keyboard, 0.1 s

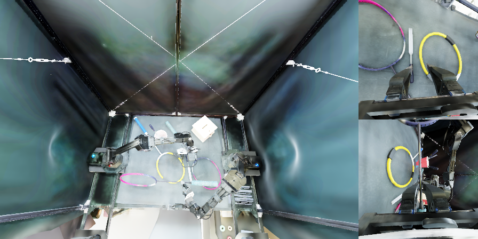R 41 1116 73, -51 26 82, 0 -95 31, 7. L 73 1170 240, -7 84 -54, -96 -20 -19, 37. Camera 1242, 2 89 45, 100 -2 0

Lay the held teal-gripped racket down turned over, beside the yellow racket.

R> d1 r7 w7 i7 x7 L> a9 r16 s5 k3 q4 j5
